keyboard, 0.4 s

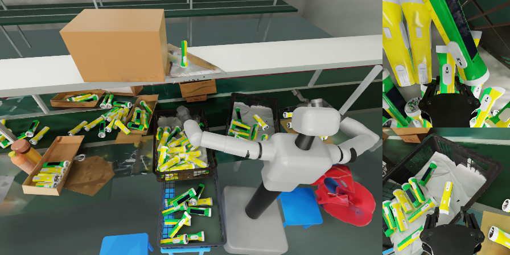R 707 976 1072, -51 67 55, 83 21 51, 50. L -1 1142 917, 18 98 -3, 69 -15 -70, 34. Camera 1195, 1 74 67, 100 -1 0

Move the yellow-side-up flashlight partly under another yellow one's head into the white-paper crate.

L> a2 r3 s3 q1 j1 x34
